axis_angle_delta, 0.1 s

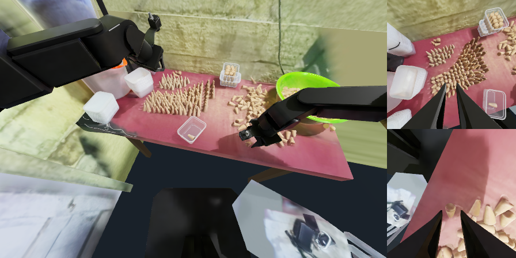R 424 -205 18, -5 16 -99, 95 32 1, 35. L 642 150 192, 51 -27 -82, -47 -88 0, 19. Base. Camera 218 26 465, 51 0 -86, 0 -100 0

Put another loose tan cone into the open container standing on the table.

right position: 0.0 0.0 0.0; rotation: -0.70 -0.58 -0.42 0.1; gripper: 3.0
left position: 0.0 0.0 0.0; gripper: 2.0
base: 0.0 0.0 0.0
